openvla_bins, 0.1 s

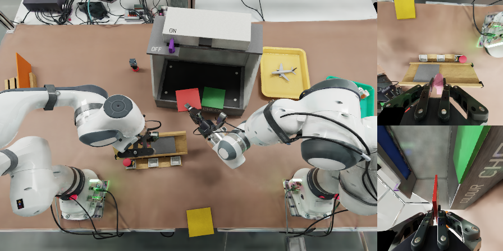R -5 -87 989, -64 -73 24, 1 31 95, 7. L -180 67 866, 2 34 94, -100 9 -1, 26. Camera 1042, -1 -35 -94

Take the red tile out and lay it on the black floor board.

128 127 130 127 128 128 0 128 128 128 128 128 128 1
